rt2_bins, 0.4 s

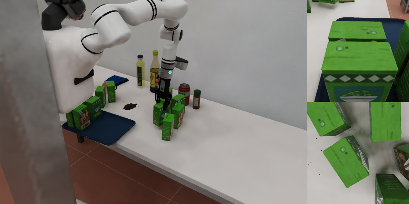R 334 -235 117, -15 5 -99, -30 -95 0, 33. L 196 149 15, 0 -72 -69, -100 1 0, 0. Camera -659 -744 788, 75 42 -51, 49 -87 0

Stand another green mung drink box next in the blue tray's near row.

0 124 135 129 128 128 127 255 128 128 128 128 128 128 255
